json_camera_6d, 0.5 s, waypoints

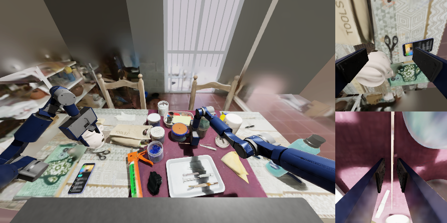R 181 242 822, 0 77 64, 6 -63 77, 21. L -443 155 632, 0 77 64, -15 63 -76, 86. Base. Camera 719, 1 -78 -63
{"right": {"position": [0.181, 0.242, 0.822], "rotation": [-0.998, -0.037, 0.042, 0.056, -0.635, 0.771], "gripper": 0.021}, "left": {"position": [-0.443, 0.155, 0.632], "rotation": [0.988, 0.101, -0.117, -0.155, 0.632, -0.760], "gripper": 0.086}, "base": [0.000, 0.000, 0.000]}

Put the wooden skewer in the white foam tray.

{"right": {"position": [0.181, 0.243, 0.823], "rotation": [-0.998, -0.042, 0.048, 0.063, -0.635, 0.770], "gripper": 0.000}, "left": {"position": [-0.443, 0.155, 0.633], "rotation": [0.988, 0.099, -0.116, -0.153, 0.632, -0.759], "gripper": 0.086}, "base": [0.000, 0.000, -0.001]}
